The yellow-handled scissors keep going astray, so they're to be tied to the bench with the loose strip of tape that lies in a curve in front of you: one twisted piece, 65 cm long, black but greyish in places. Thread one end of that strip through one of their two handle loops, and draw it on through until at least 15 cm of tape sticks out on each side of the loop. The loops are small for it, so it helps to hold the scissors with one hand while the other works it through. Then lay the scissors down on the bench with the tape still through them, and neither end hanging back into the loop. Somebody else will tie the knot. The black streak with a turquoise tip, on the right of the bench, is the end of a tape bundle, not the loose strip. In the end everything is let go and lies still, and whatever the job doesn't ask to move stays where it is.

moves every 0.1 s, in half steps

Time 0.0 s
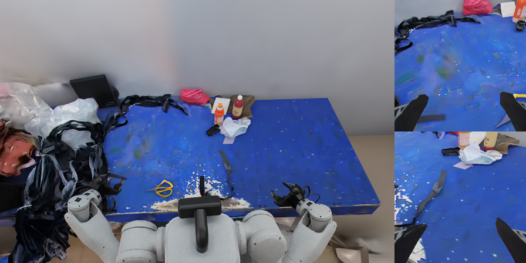C556 R598771347466560573590499543082e570751242 L392766360523557579595503470083e428758256

R497484505486484488500 L511516501498512501500
R492470509473468478500 L522532503495524504500
R490462513471460472500e650416519 L524540504495526504494e455476482
R490464510468460472500e648394529 L524538504495526504494e450472478
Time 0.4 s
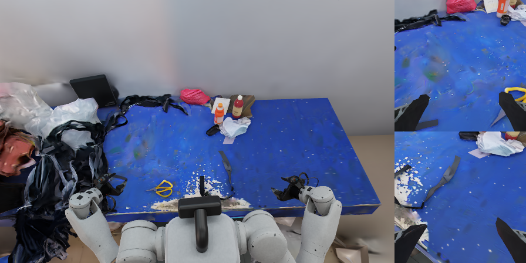C556 R596765350462576552578496562082e593740246 L397771361534558574589505455079e423756254

R486476508467464475500 L523546497491528505493
R480480513471466477500 L523542500494528505500
R466496519478474482500e575414556 L522538503495526504495e452470497
R455508523483482485500e557422552 L524536504495526504500e446464497
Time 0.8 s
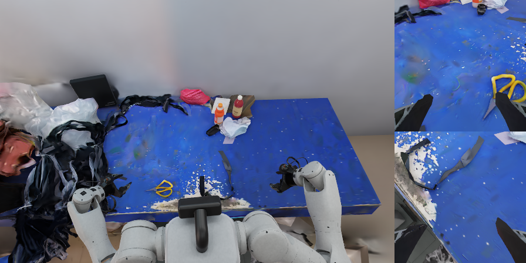C556 R591761354466589530563498578082e612723257 L402779362546562564578506438072e414751254

R438532521487490490490 L523544497492528506495
R423542528492494493490 L523542500494528505500
R410550531496498498488 L524536504494526505494e455468520
R406552533498500501493e512492557 L522536505494526505500e451462521
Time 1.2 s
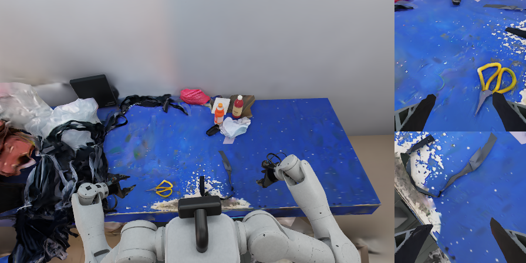C556 R575770360468592525562500579068e617717268 L408788362556565551564505423066e406746258

R404554533498502501490e510496564 L520540500495528507495
R409556533499502498493 L521538504495526504500
R405554532500502500490 L522536505494526505495e467472542
R410552531500506500493 L521534507495528507500e465468543
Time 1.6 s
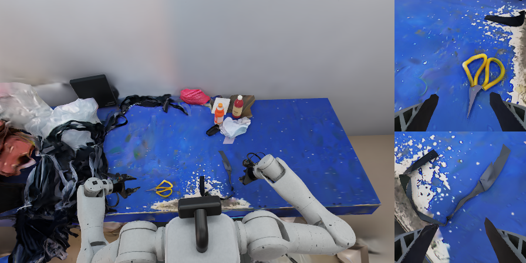C556 R555782367468591526564501577055e618716283 L414796362563569536547504412060e400741265

R418556522499514496493 L517536502495528507494
R414558520501520494500e481506589 L521534507495526504500
R412560511501528494500e467540577 L523534510497526505495e489486554
R407558502501534494500e449578561 L527534512498526504500e491484556
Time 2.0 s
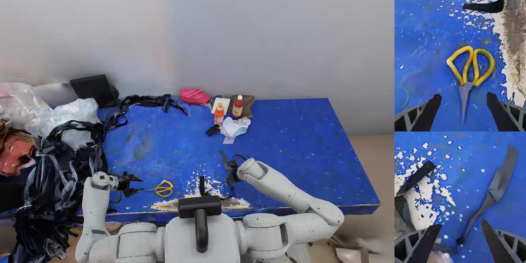C556 R541792370475592531576499565050e614720296 L419805362566572521528502404054e398739275

R405558493499538496500e431604545 L515534506497524505495
R402560486499542496500e416614536 L516530508495522504500
R404562479496546495500e405610532 L517528509497518502500
R406564475496544495500e398598529 L516526510498512501500e500490538
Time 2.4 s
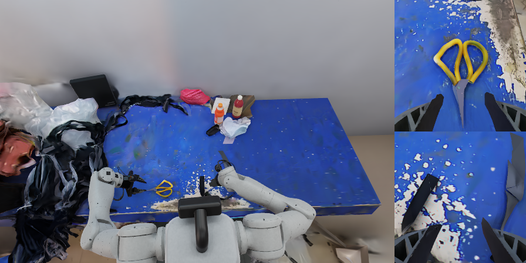C556 R524803370488592537592496540050e599739303 L422812363567574509513500401050e400739284

R410560477498540497500 L511524507500508500500e494484528
R418554483498538497500 L496522501
R422552485498538497500 L494522502
R424554484498538497500 L500524503
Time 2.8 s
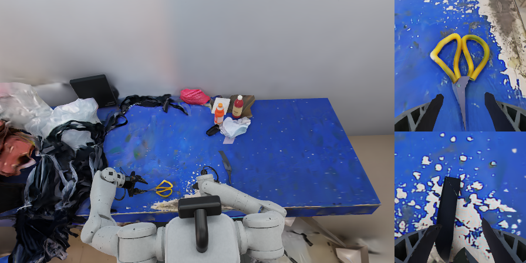C556 R507813367502592538599494511050e578753306 L422816363567574507511500401050e400738288

R454534488499522498500 L504514502
R487514493 L501502502e495492504
R506502501 L500500500e492490503
L494500499
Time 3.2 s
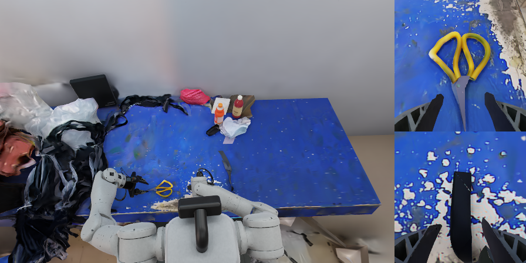C556 R503816366504592538600493505050e571756306 L423818363567574507511500401050e400738289

hold
hold
hold
hold
R507504499490498520491 L507510502
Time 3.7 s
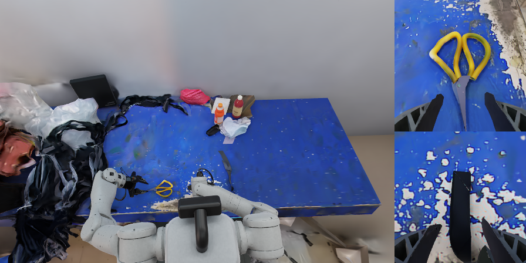C556 R503817365501593536600497506048e573755305 L423818363567574507511500401050e400738289

R513508497481496540491 L514520504
R527506502479498542487 L524524504
R524506499478498543491 L524524504
R524506499479498545488 L521524504
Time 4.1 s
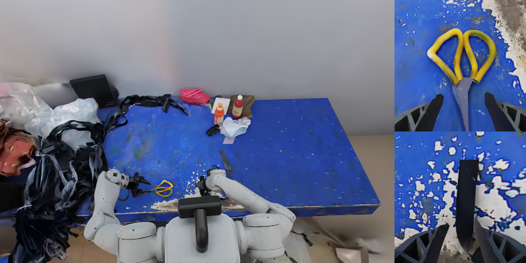C556 R505818364468593521595531507032e587750302 L426822364566574507511500401050e402739291

R528510501479498545492 L521524504e504498515
R523514500480498539489 L515520503e501496514
R521516501482500532492 L502518499
R504522502489500519500 L501514502
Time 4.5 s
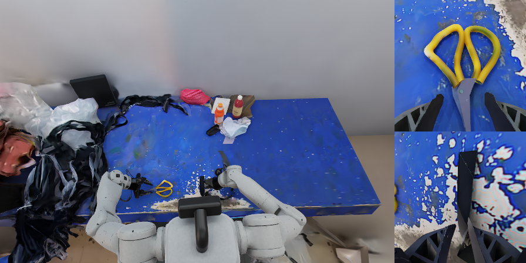C556 R509820364444583508583556503019e594746299 L428826364566574507511500401050e403739293

R495530504495502507500 L506514501
R480526500 L504512502
R483524501e492498522 L503510500
R484518502e496494524 L504510502
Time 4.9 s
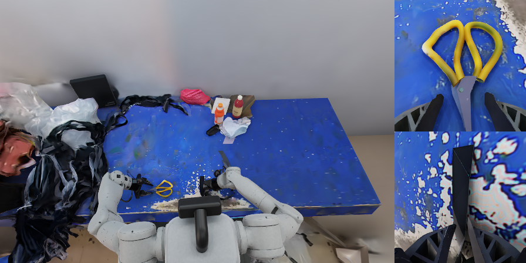C556 R506825364442581508581558501019e592747301 L428828364567574507511500401050e404740294

R491514502 L503510500
R494506502 L504504502500500500460
R494500502 L503502500500500500460
R497500502 L504502499500500500464
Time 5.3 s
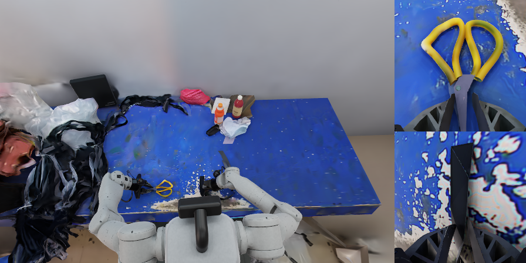C556 R505827365442581507582558501019e591747302 L428829365567574507511500401023e405740295

L504502499500500500478
L502502499500500500478
L502502499500500500478
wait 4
R500500500500500500480
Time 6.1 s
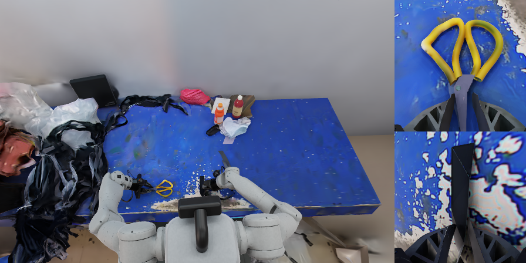C556 R505827365442581507582558501014e591747302 L428829365567574508511501401023e405740295

R500500500500500500480
R501500502500500497492
R503502500500500497492
R503502500500500500493
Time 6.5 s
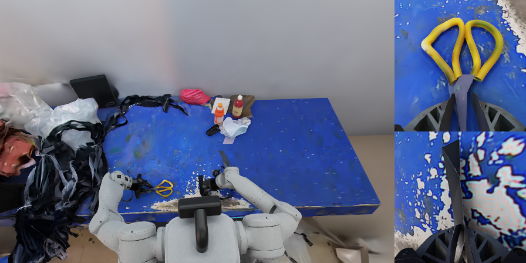C556 R504826365442581508582558502007e591747303 L428829365567574508511501401023e404740295

R502490499501496502493 L504482499497498500490
R503478498501494502493 L506460501493496498490
R498474501505486506494 L512452509489490493490
R492476503509478511500 L520460512485484491490
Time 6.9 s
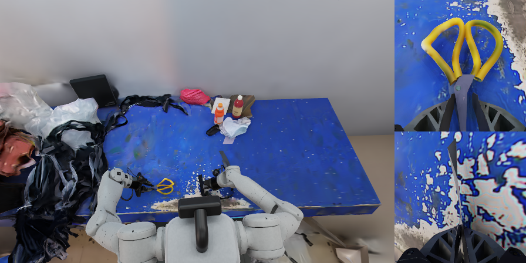C556 R504823364440580505580560507003e592746303 L430824365568573506515494401023e402739293

R488484504513472513500e509476531 L535470516479480489490
R488488504514466517500e507472541 L542474518473476485490
R491490505514462517497 L550474524472472481490
R492492503515464516497 L550474524471470482490e509498518
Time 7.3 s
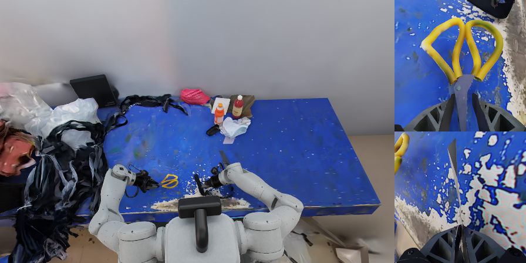C556 R502821365429570496565567535003e593741311 L440818368575566505533469411023e405740295

R487492503514464517497 L550476524471472482490e505498516
R485492504514464517497 L547478521470474485490
R488490507515466516497 L549480523474476487490
R489492506512468516498 L551482523482482486490
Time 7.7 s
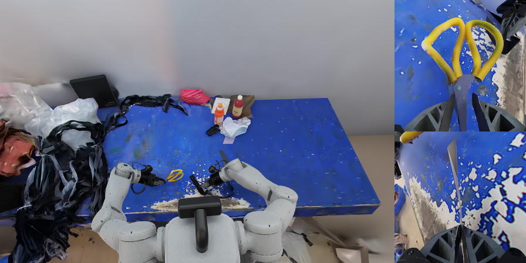C556 R499819364423562483543570557003e589738319 L449815372580560506545448427023e407741297

R491494505509474511497 L549490523487488490490
R492494506506482508497 L546494522492492493490
R494494505505490506497 L545494525
R495496504 L547496524
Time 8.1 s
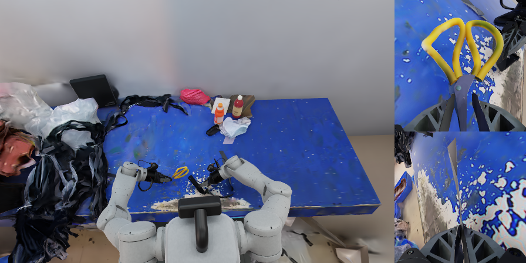C556 R499819365423559477533569564003e584737323 L458815376581558507547442433023e410743299

R496496501 L530496515
R496494501 L511496507
R496494501 L499496506
R496496501 L501494504
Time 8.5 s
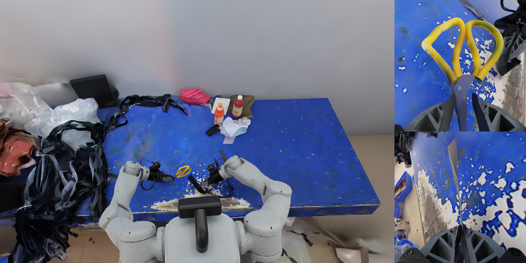C556 R498819365423559477533569565003e584737323 L460815377582557507547442433023e412744301

R497498500 L502494503
L502494503
L500496503
L500496503
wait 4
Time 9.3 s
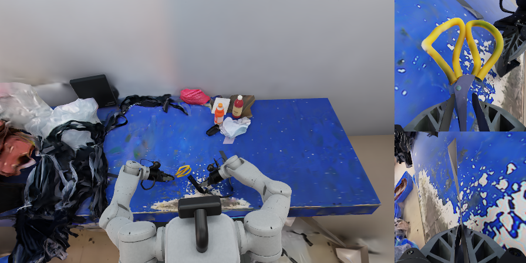C556 R498819365422559477532569565003e584737323 L461815377582557507546443433023e412744300

L505500491
L510500480
R498500501 L510508474
R498500504 L510514474
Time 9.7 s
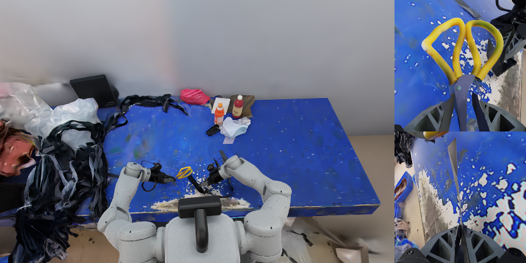C556 R498819365422558477532569565003e584737323 L463815374582557508546443432023e411745297

R497502505 L513516477
R495502504 L514518479
R495502504 L512518480500500503490
R495504504 L514516482
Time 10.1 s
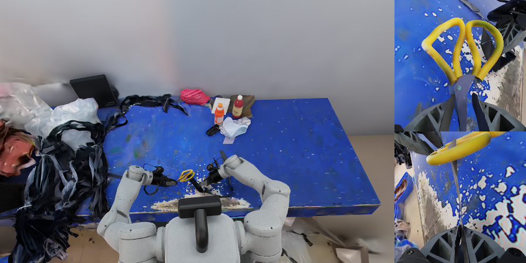C556 R497819366422558477532569564003e583738324 L466818371581558508547443432023e411746294

R497504505 L512516483504500505490
R498504504 L510516484508500507490
R498504504 L512514483508500507490
R497504502 L509516483506500508490
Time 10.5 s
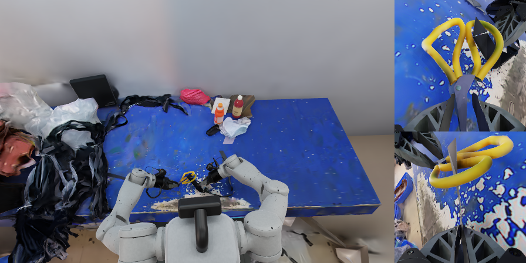C556 R497819367422558477532569564003e582738325 L468820368579561511549449430023e410747289

R497504502 L509516483505500506490
R495504504 L509518483505500506490
R497504502 L504512489504500505490
L499506493
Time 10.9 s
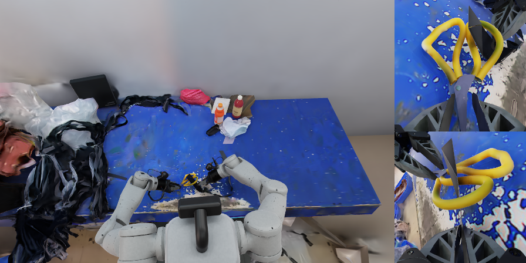C556 R496820367422558477532569564003e581738325 L470822366577562513551453428023e410748286

L498504497
L498504497
L498504497
L496504498
L497504500
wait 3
R501500502500500500518
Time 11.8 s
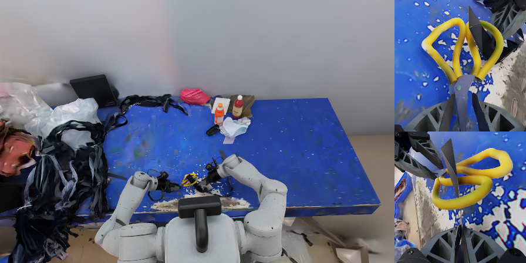C556 R496820367422558476532569565005e580738325 L470823366577563513551453428023e410748286

R501500502500500500518
R500500500500500500512
L503496500
L503496500
L503496500
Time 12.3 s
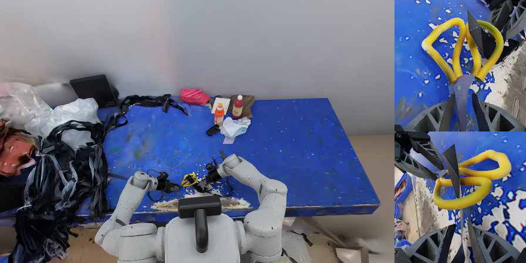C556 R496820368422558477532569565019e581738325 L470823366576563513551453428023e410748286

hold
R515490503
R529478508
R532470518502500499505 L502500499504500502490
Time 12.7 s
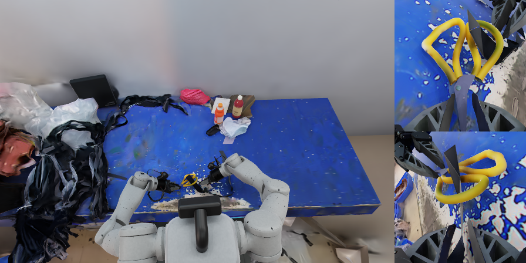C556 R499818368422558476532569565019e583737325 L470823366576563513551453428023e410748286

R522466521500500500505 L502502499507500505490
R507464528500500500512 L502506496509500508490
R498466532503502500510 L502506496510500510490
R482478535508506501505 L502504493511502511490
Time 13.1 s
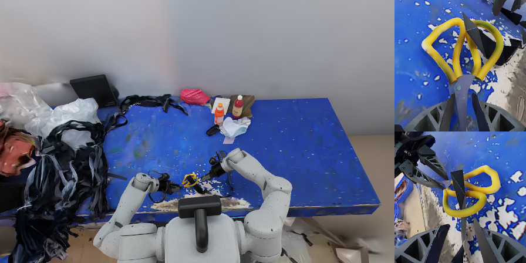C556 R501811374422559478533568566033e584734327 L470823366573566518554461425023e409748282

R470490534510508500500 L502504496513500510490
R461496528510508500500 L502506496513500510490
R458500528511508501500 L502508493511500511490
R476500514507504502500 L502502496508500507490
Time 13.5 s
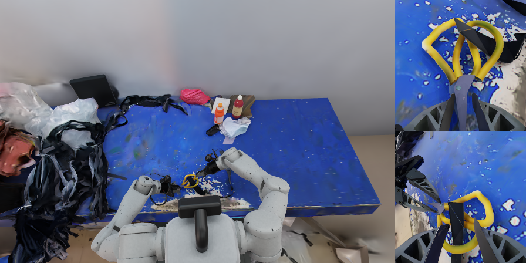C556 R494811380422561487537562569033e582735327 L471824365568570523556471422023e408748279

R492498503
hold
Re498508494
Re498508494
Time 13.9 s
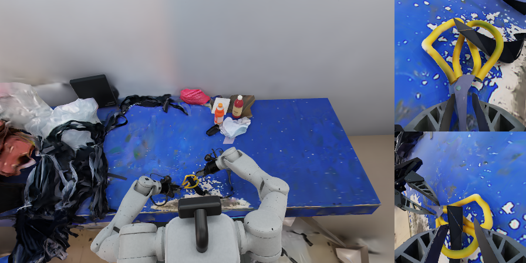C556 R493811380421561487537562569033e581736327 L471824365568570524556472422023e408748278

hold
hold
hold
hold
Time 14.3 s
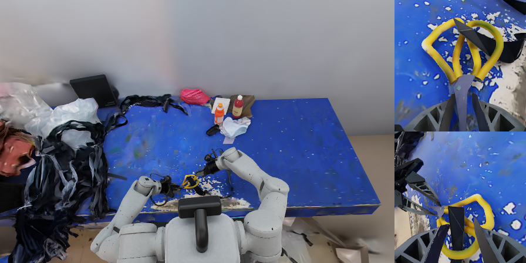C556 R493811380421560487537562569033e581736327 L471824365567570524556473422023e408748278

hold
hold
hold
R493504491516512485500
